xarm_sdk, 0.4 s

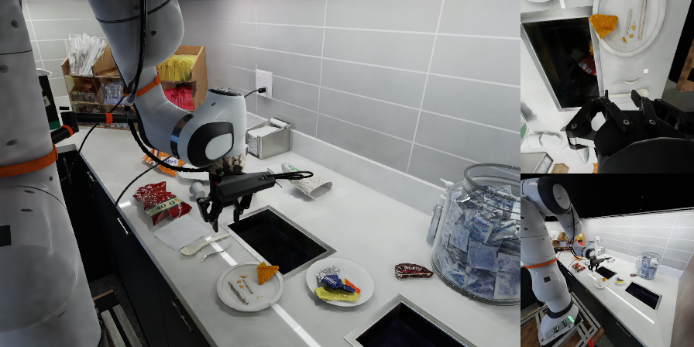R 378 222 82, 1 10 -100, -100 4 -1, 56. Camera 57 -417 574, 50 75 -44, 83 -55 0
arm.set_servo_cartesian([377.5, 222.0, 82.5, -179.7, 5.6, -92.4])
arm.set_gripper_position(542)

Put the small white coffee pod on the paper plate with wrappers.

arm.set_servo_cartesian([389.7, 296.9, 76.4, -181.7, 7.1, -93.8])
arm.set_gripper_position(541)
